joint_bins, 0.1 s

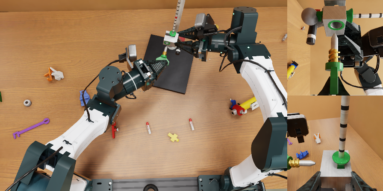R joints 3 102 80 -16 -68 -37, 430 -81 283, 28 93 -23, 96 -28 2, 35. L joints -27 88 43 43 35 -86, 353 -31 272, 48 -88 -2, -2 -4 100, 6. Camera 34 43 928, 32 -1 -95, -3 -100 0

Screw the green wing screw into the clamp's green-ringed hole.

128 128 128 127 127 127 0 128 128 128 128 128 128 0
